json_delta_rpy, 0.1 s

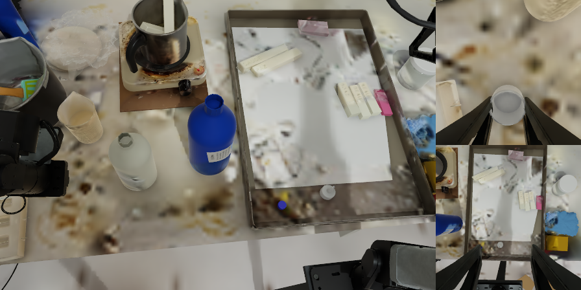R 274 -369 368, 47 1 -89, -4 -100 -3, 59. L 288 253 26, 31 -4 -95, -13 -99 0, 37. Camera 6 -3 702, 42 -12 -90, -15 -99 6

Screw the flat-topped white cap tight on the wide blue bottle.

{"right": {"position": {"x": 1.5, "y": 6.7, "z": 0.1}, "rotation": {"roll": 0.8, "pitch": -1.3, "yaw": 2.9}, "grip": 0.54}, "left": {"position": {"x": 2.8, "y": -6.4, "z": 11.4}, "rotation": {"roll": -2.2, "pitch": -2.3, "yaw": 0.9}, "grip": 0.31}}
